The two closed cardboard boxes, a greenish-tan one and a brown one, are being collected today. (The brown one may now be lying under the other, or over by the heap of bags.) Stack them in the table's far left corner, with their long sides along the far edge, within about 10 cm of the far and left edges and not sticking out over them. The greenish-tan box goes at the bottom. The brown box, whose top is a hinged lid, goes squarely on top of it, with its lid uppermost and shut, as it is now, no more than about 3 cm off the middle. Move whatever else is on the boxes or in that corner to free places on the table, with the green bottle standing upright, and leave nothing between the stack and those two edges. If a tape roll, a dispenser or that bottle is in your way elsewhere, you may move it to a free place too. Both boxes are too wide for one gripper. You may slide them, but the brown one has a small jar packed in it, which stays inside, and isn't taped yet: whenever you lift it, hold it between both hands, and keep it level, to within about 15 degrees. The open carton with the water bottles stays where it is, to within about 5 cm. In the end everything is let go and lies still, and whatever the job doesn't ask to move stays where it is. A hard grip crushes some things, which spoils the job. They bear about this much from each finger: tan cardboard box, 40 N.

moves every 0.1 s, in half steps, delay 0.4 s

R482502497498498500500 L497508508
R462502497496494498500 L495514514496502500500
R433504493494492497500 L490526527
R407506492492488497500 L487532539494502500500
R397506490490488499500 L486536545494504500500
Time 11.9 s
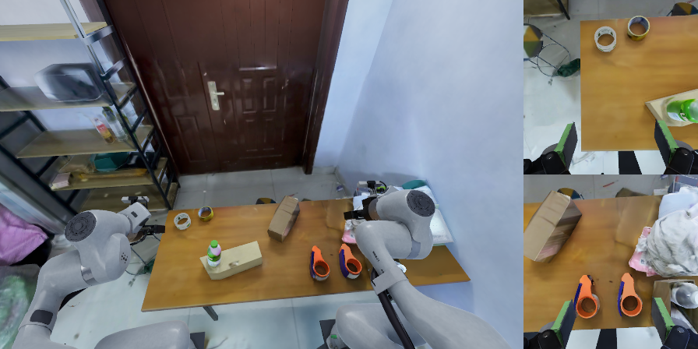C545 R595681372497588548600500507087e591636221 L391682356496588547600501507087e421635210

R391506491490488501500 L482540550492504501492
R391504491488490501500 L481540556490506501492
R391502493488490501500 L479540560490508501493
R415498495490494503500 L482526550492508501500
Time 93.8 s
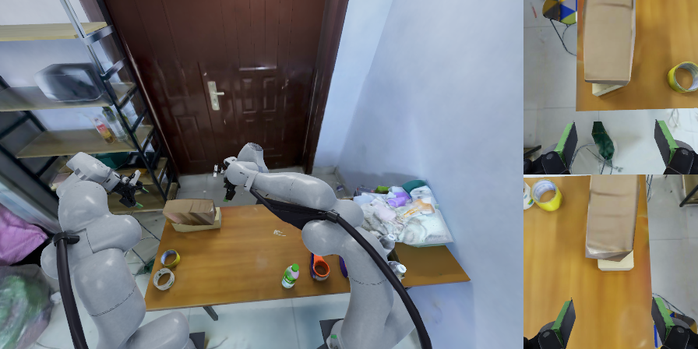C545 R449714427450587495490500599087e554640336 L350714419550586503508499400087e384635320

hold
hold
hold
hold
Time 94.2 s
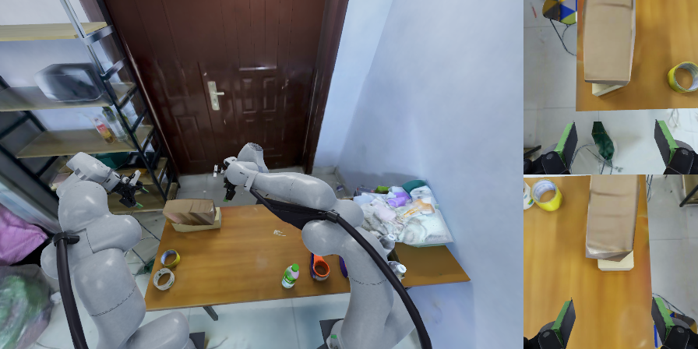C545 R449714426450587495490500599087e554640336 L350714419550586503508499400087e384635320

L496500502
L496500502
L496500502
hold
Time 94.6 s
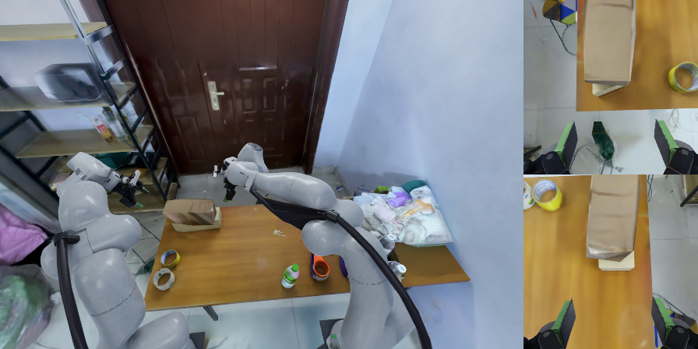C545 R449714426450587495490500599087e554640336 L350714419550586503508499400087e384635320

done
